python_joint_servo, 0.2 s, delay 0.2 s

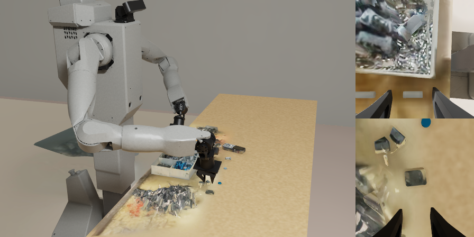R joints -33 -46 41 83 15 -20 80, 601 -275 82, -1 32 -95, 100 -2 -1, 32. L joints 18 64 -66 -121 16 33 29, 307 119 27, 5 -53 -85, -100 -9 0, 46. Camera 973 -1651 874, -33 88 -34, 94 35 0
right.servo_j([-0.573, -0.798, 0.714, 1.440, 0.263, -0.351, 1.389])
right.gripper.move(0.032)
left.servo_j([0.322, 1.117, -1.144, -2.115, 0.280, 0.569, 0.510])
left.gripper.move(0.046)

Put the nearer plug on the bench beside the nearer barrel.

right.gripper.move(0.033)
left.servo_j([0.315, 1.101, -1.155, -2.084, 0.268, 0.549, 0.506])
left.gripper.move(0.045)
